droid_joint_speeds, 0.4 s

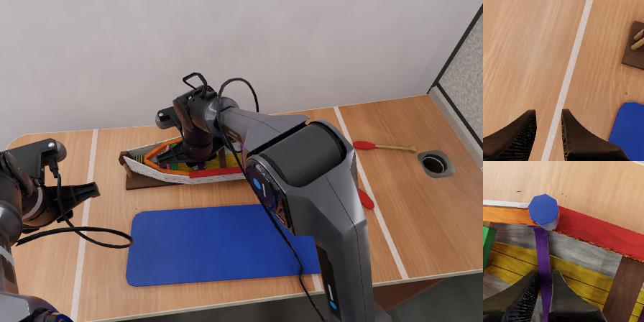R joints 28 119 -84 -2 47 13, 394 49 31, 20 8 -98, 30 -95 -2, 12. L joints 29 77 -48 1 47 10, 254 290 122, 30 16 -94, 32 -95 -6, 23. Camera -31 6 646, 56 -7 -83, -12 -99 0

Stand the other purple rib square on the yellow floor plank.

[0.07, 0.03, -0.06, -0.18, 0.10, 0.84, 0.88, 0.00, 0.00, 0.00, 0.00, 0.00, 0.00, 0.77]
